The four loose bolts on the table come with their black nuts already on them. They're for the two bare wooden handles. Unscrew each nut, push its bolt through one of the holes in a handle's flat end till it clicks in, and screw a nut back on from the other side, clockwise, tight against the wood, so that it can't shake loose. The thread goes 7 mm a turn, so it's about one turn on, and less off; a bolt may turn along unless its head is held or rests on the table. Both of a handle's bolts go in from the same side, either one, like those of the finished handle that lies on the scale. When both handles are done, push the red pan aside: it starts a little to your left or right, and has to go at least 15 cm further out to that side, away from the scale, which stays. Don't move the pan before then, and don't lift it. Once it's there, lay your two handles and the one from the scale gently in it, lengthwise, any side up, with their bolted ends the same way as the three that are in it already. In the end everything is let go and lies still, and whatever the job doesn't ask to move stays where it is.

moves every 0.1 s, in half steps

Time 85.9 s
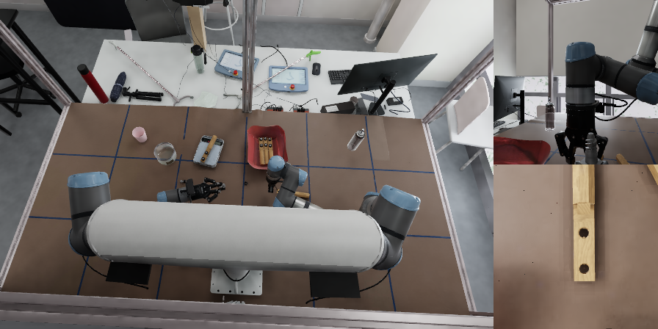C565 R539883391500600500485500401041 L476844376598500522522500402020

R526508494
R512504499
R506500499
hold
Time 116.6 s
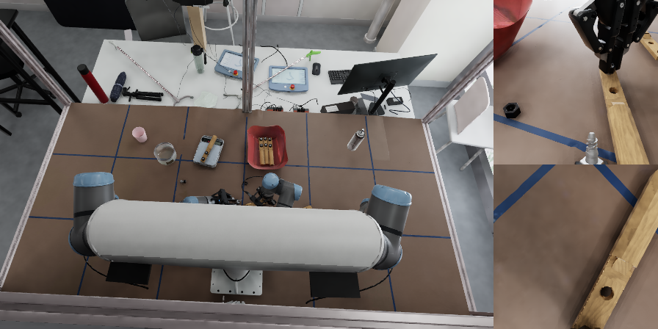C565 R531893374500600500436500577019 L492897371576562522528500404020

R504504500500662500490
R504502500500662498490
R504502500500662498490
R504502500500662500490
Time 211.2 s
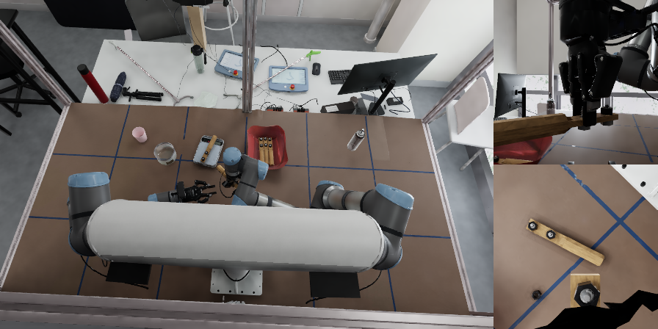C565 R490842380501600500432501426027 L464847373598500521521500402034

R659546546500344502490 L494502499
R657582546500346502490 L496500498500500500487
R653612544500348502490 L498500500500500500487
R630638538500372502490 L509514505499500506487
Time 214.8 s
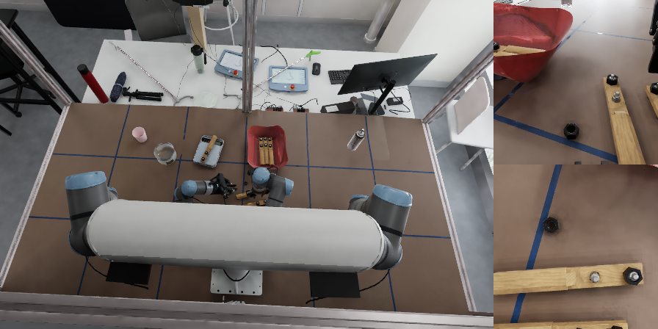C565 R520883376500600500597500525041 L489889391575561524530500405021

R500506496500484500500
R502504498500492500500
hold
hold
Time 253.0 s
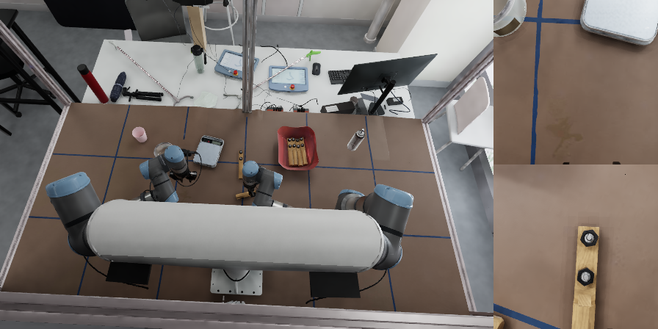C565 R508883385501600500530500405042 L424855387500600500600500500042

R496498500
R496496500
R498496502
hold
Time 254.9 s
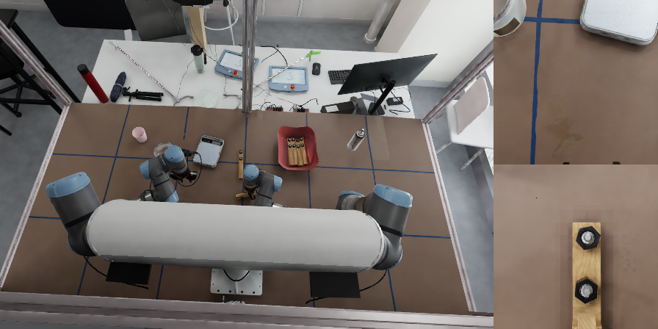C565 R509896385500600500524500403042 L424855387500600500600500500042

R502506498500500500460
R502506498
R502494498500500500468
R502482498500500500474
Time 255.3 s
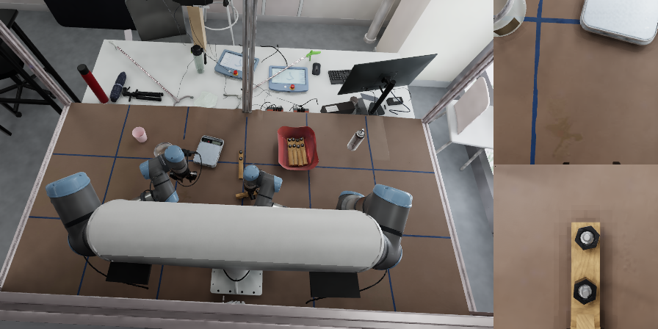C565 R509896385500600500525500403027 L424855387500600500600500500042

R502444498500500500474
R500408498500500500474
R500360502
R502324504
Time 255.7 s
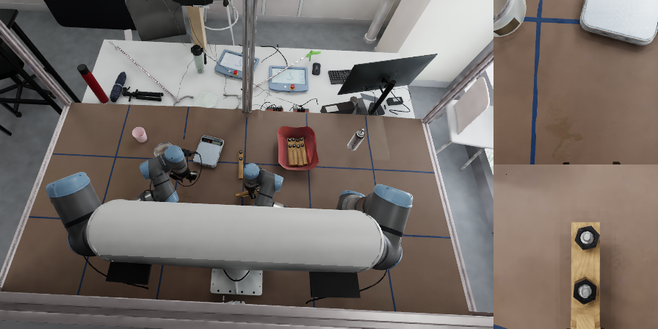C565 R510887384500600500525500403027 L424855387500600500600500500042

R514324519500492502490
R527336532500484504490
R558380567501464508490
R585418597501446510490
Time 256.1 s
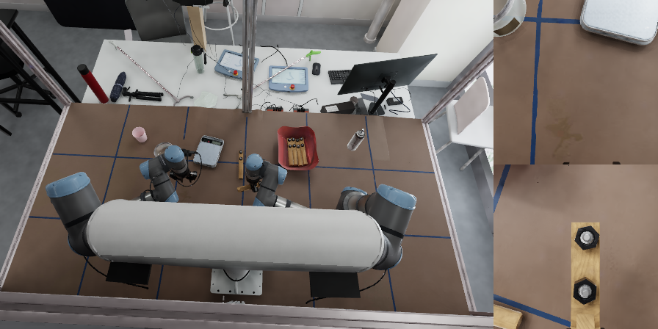C565 R513868388499600500532501405027 L424855387500600500600500500042

R616450630503428514490
R639472654505414516490
R652482669508406517490
R661490678510402517490
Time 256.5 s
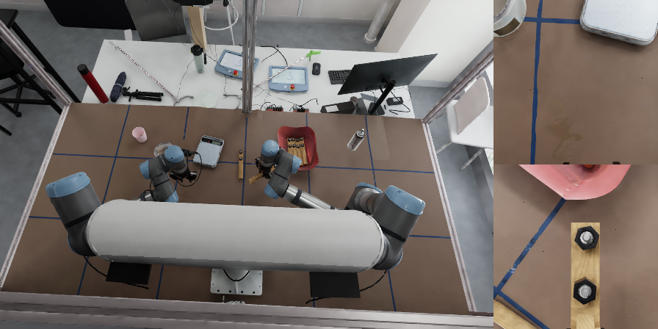C565 R528864405493600500561505421027 L424855387500600500600500500042

R665492682512400519490
R667494684514398519490
R669494683516398519490
R669494683518398518490
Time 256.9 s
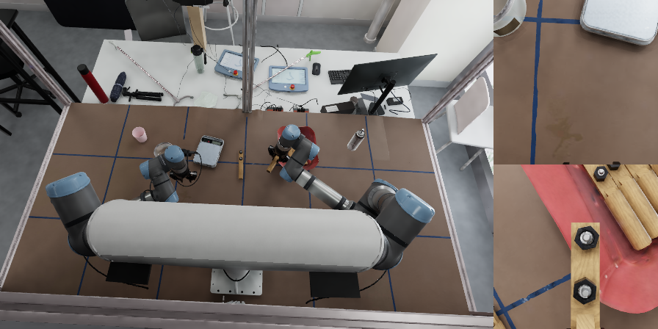C565 R547864427485599500588514454027 L424855387500600500600500500042

R658500670518406518490
R647506657518414516490
R614506622515434513490
R585504593511450511490
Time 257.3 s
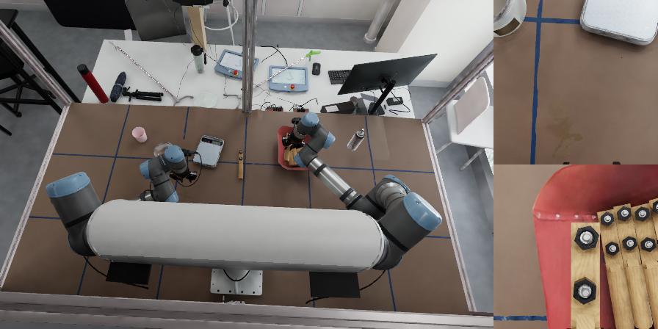C565 R565866446478598500597522489027 L424855387500600500600500500042

R554500559509468507490
R531498535504482504490
R516494521502490502490
R507494511
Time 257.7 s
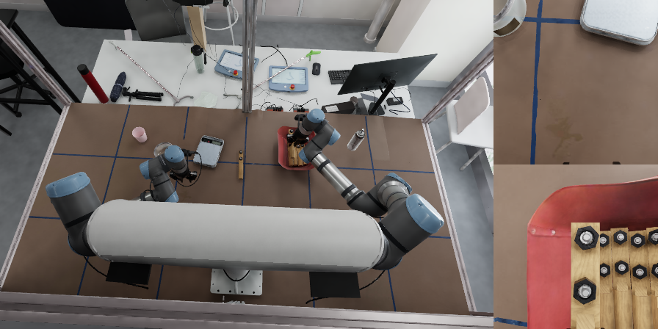C565 R570867451476597500597524499027 L424855387500600500600500500042

R503492508
R501492506
R498494504
R498496504
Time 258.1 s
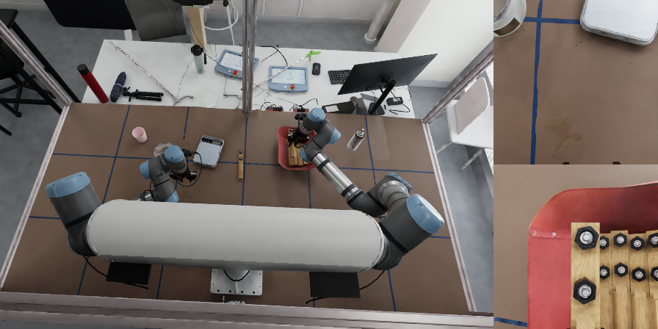C565 R570866452476597500597524500027 L424855387500600500600500500042

R498498502
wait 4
R498510498
R496520498
R490546499
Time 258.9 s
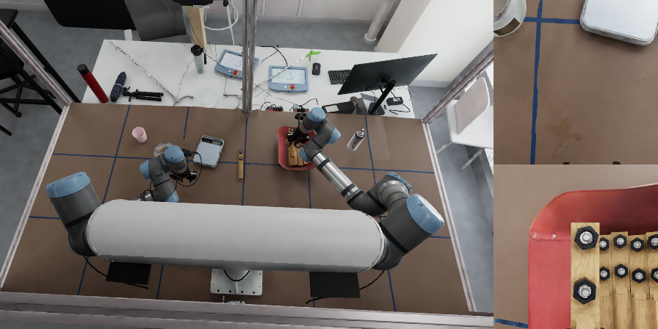C565 R570866452476597500597524500027 L424855387500600500600500500042

R482570498
R476590498
R472604497
R474602496
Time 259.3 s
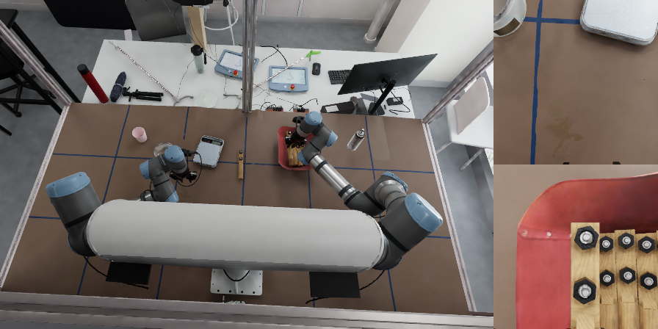C565 R568876452476597500597524500027 L424855387500600500600500500042

R474596496
R478578496
R482564498
R486546497
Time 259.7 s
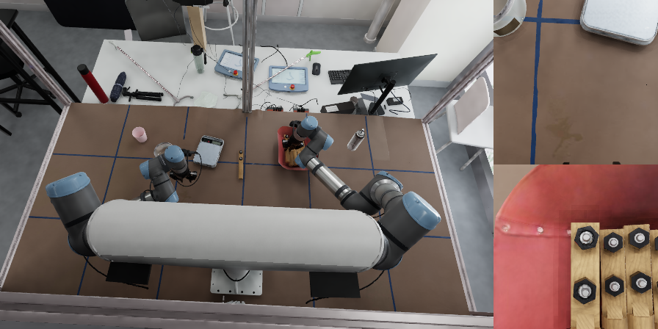C565 R566886452476597500597524500027 L424855387500600500600500500042

R490530497
R494518497500500500514
R496512496500498500509
R496506496500500500509
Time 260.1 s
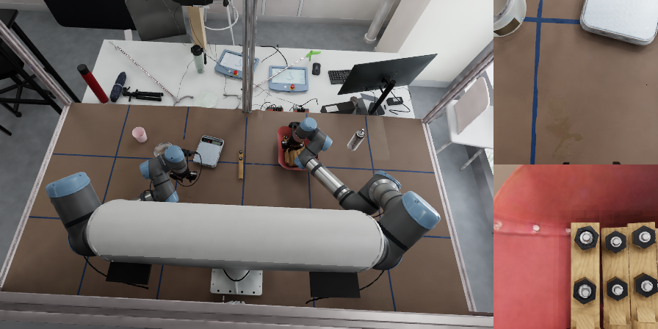C565 R565888452476597500597524500027 L424855387500600500600500500042

R496504496500500500509
R502480498500500500509
R508458497
R520412498
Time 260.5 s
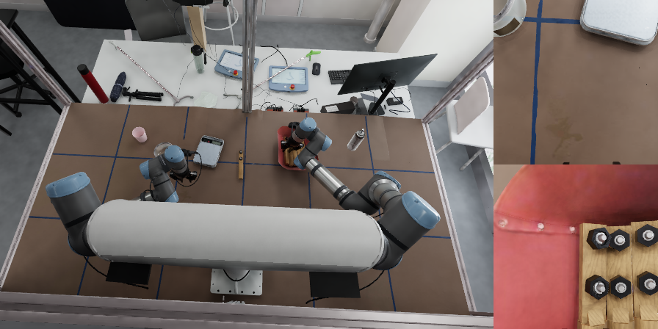C565 R564887452476597500597524500036 L424855387500600500600500500042

R536374501
R540366502
R538370501
R516400495500500500507
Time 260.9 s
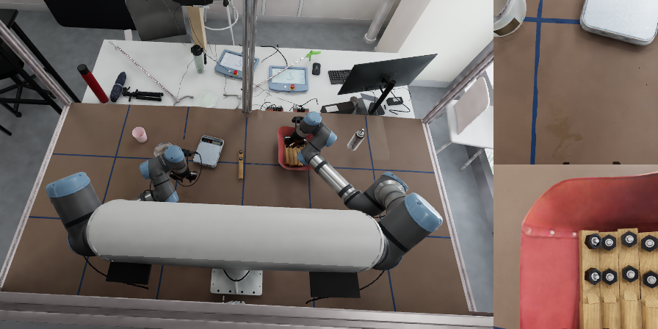C565 R568872452476597500597524500036 L424855387500600500600500500042

R493428491500500498507
R446454477501500494507
R404474465501500490507
R355486449501500486500
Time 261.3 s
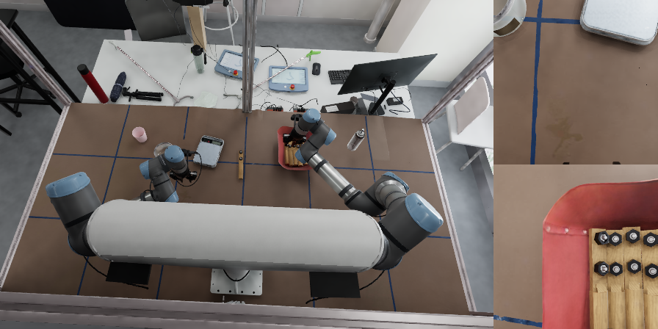C565 R563865449478598500598522500042 L424855387500600500600500500042

R315492436501500484500
R293494429500500480500
R278496424500500480500
R272508422500500478500
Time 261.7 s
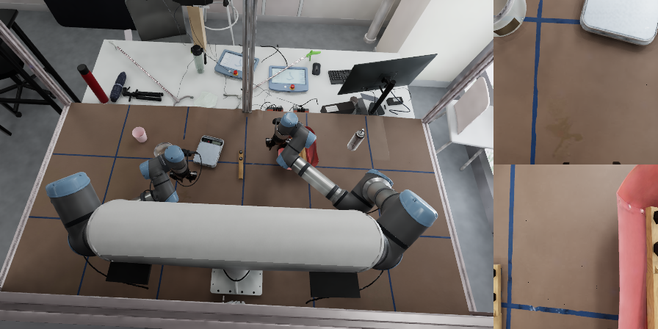C565 R539865442486599500599514500042 L424855387500600500600500500042

R270518421500500478500
R276554422500500478500
R284586425500500480500
R317602436500500482500
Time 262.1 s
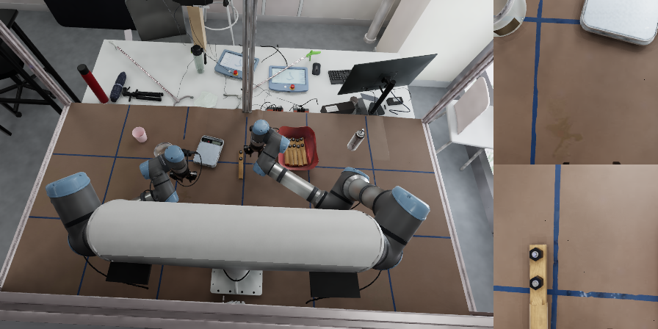C565 R512871433495600500600505500042 L424855387500600500600500500042

R351610447501500486500
R398588463499500490500
R436564476
R465538487
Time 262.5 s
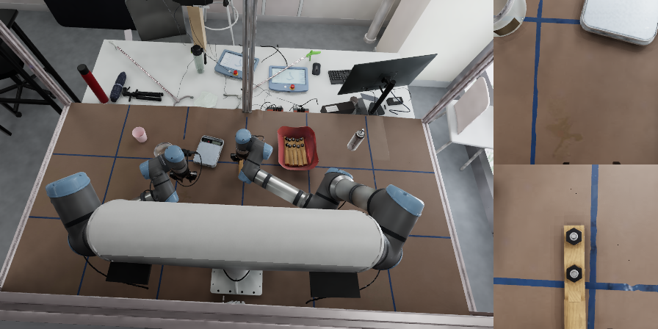C565 R498882428499600500600501500042 L424855387500600500600500500042

R483520493
R492510497
R498504498
hold
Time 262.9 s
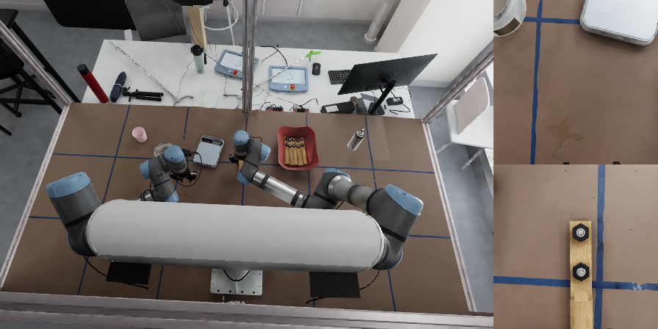C565 R496884427500600500600500500042 L424855387500600500600500500042

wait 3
R499506508
R496514518500498500500
R496538518
R497558514
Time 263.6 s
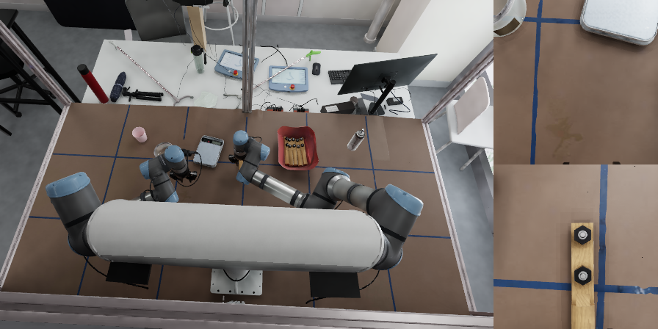C565 R496886428500600500600500500042 L424855387500600500600500500042

R499568510
R500574504
R498562502
R500548500
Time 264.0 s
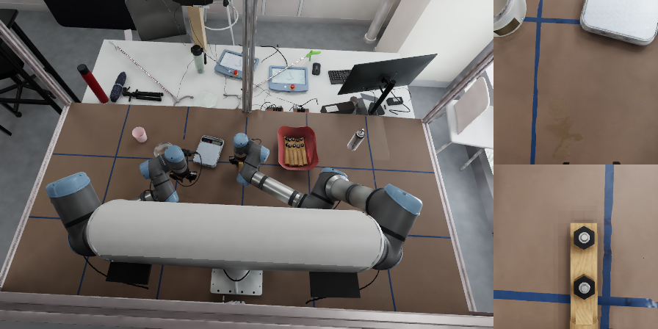C565 R496894429500600500600500501042 L424855387500600500600500500042

R500530500
R500518500
R500508500500498500460
R500504500500498500460
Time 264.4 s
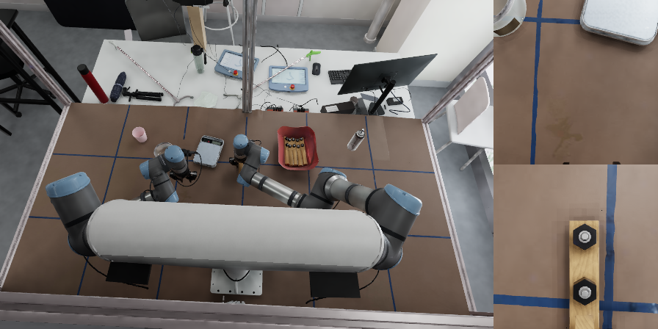C565 R496897429500600500600500501042 L424855387500600500600500500042

R500502500500500500460
hold
R498492500500500500468
R500484500500500500473
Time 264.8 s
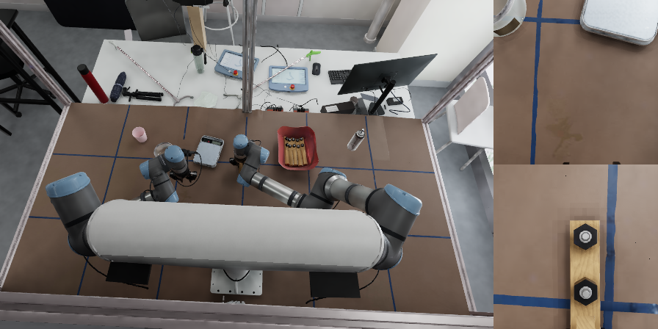C565 R496897429500600500600500501027 L424855387500600500600500500042

R500446500500500500473
R500410500500500500473
R504364502
R509328505
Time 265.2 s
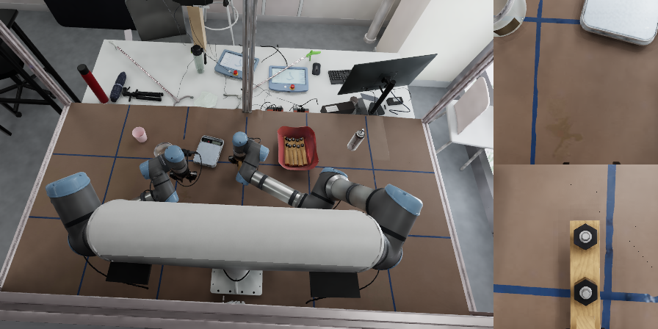C565 R495888429500600500600500501027 L424855387500600500600500500042

R527330508
R545342514
R593384524
R632422534
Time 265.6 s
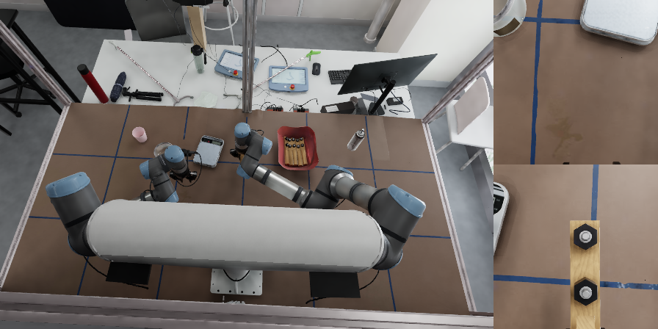C565 R499869430500600500600500501027 L424855387500600500600500500042

R675454546
R704476554
R724488560
R737492563
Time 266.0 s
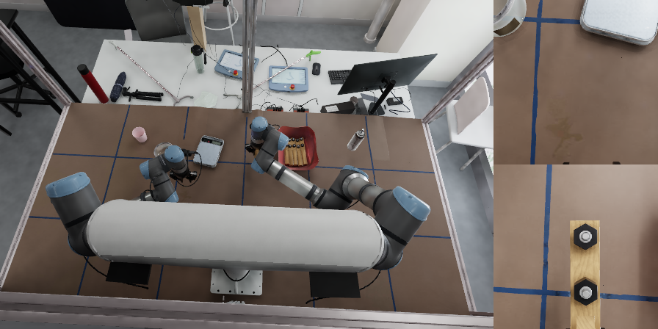C565 R522865436500600500600500501027 L424855387500600500600500500042

R741494562500502500490
R743496562
R743496562
R745496562
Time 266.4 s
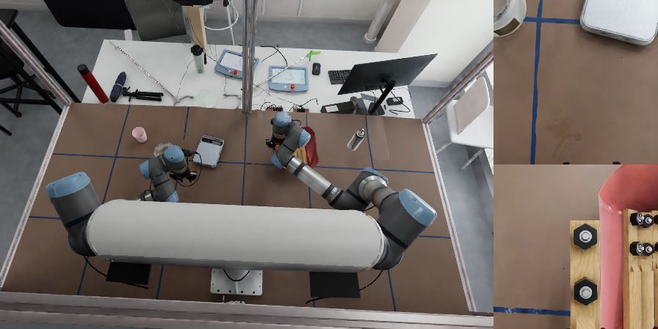C565 R550865444500600500600500501027 L424855387500600500600500500042

R724496558
R704496552
R656498540
R617500529
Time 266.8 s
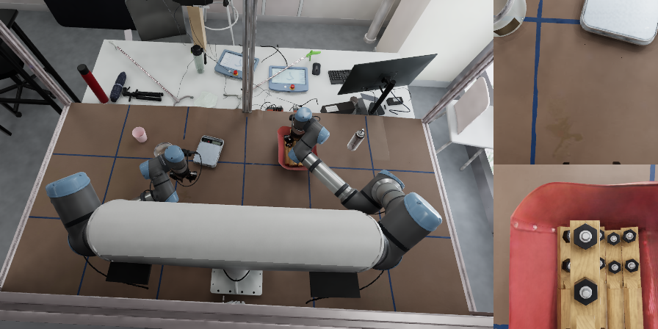C565 R574865450500600500600500501027 L424855387500600500600500500042

R574500517
R545498510
R527498506
R516498503
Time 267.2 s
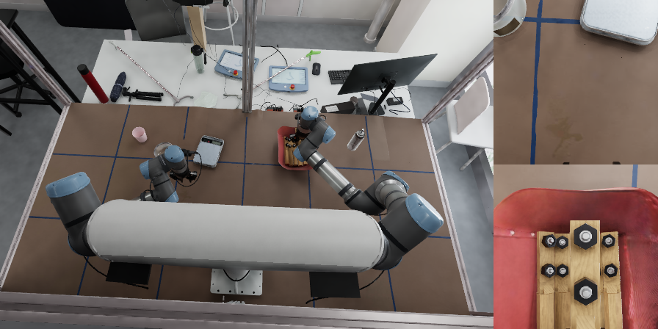C565 R580865451500600500600500501027 L424855387500600500600500500042

R510498503
R508498501
R506498501
R504498502
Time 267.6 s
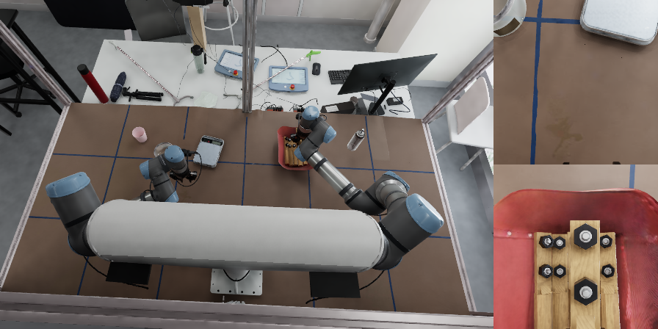C565 R581865452500600500600500501027 L424855387500600500600500500042

R502500500
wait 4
R498508500
R498518500
R498544498
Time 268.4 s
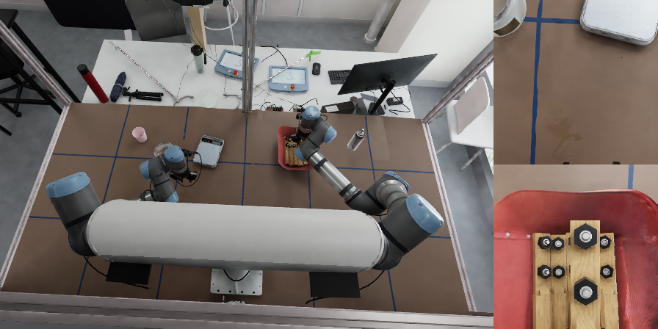C565 R582865452500600500600500500027 L424855387500600500600500500042

R498570498
R498590496
R500602496
R500600496
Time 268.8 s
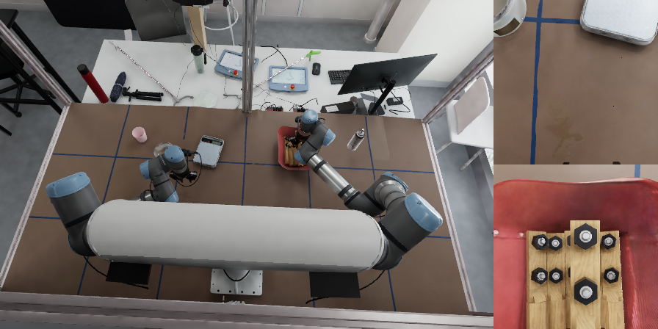C565 R582874452500600500600500500027 L424855387500600500600500500042

R500594496
R500578496
R498564496
R498546496
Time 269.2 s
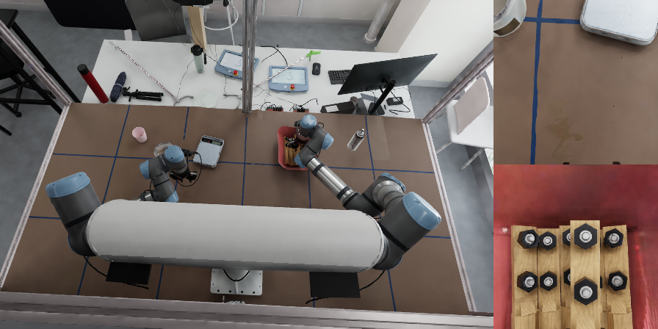C565 R582884451500600500600500500027 L424855387500600500600500500042

R496530498
R494518499500500500514
R494510499500500500508
R494504499500500500508
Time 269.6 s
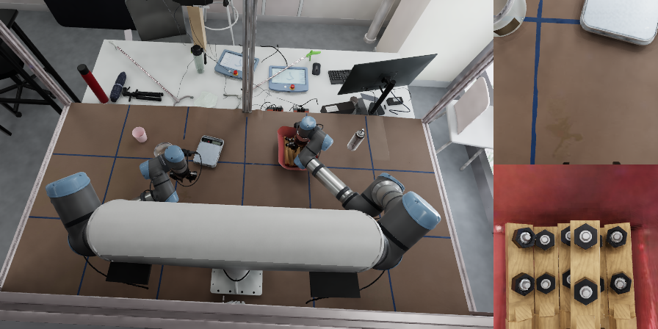C565 R582887451500600500600500500027 L424855387500600500600500500042

R496502498500500500508
R496478500500500500508
R498456500
R498410500
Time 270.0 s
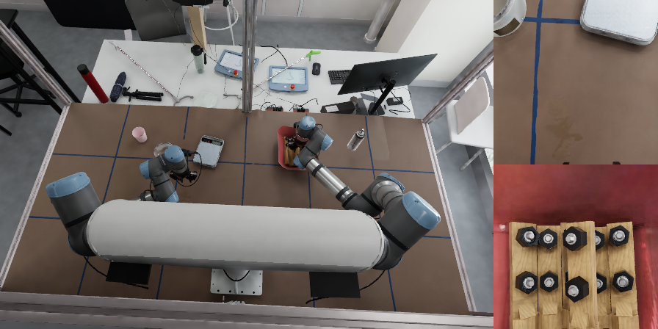C565 R581885451500600500600500500035 L424855387500600500600500500042

R500370504
R504360502
R506364497
R505390469
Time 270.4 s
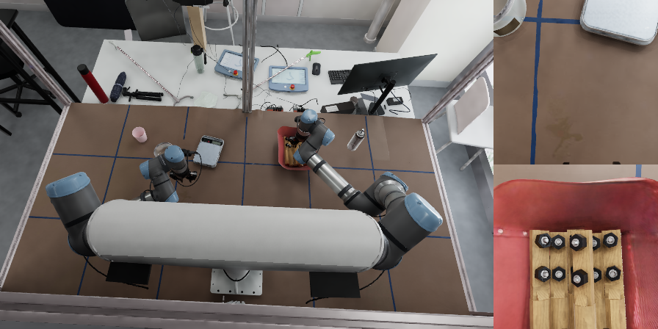C565 R581870451500600500600500500035 L424855387500600500600500500042

R505414443
R503426395
R499430356
R498436342
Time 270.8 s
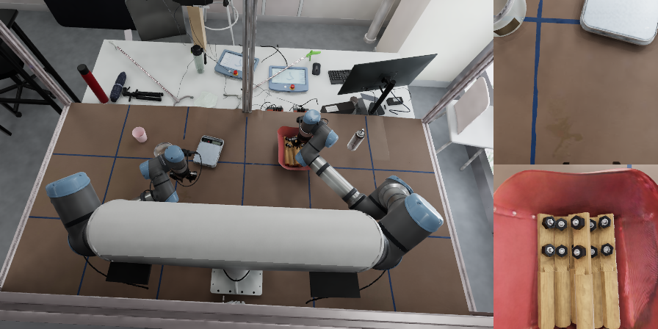C565 R581860441500600500600500500035 L424855387500600500600500500042

R495442338
R499456374
R500468408
R501480442
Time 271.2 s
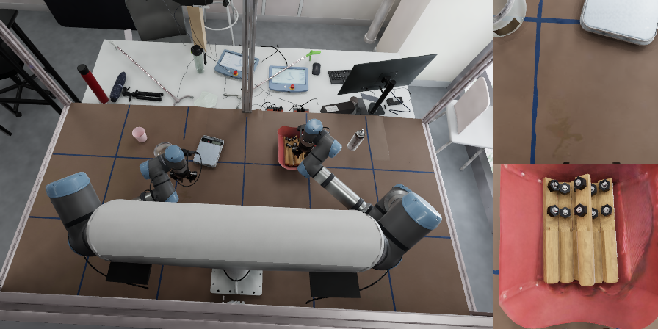C565 R580854425500600500600500500035 L424855387500600500600500500042

R501490468
R502494482
R503498490
R503498494
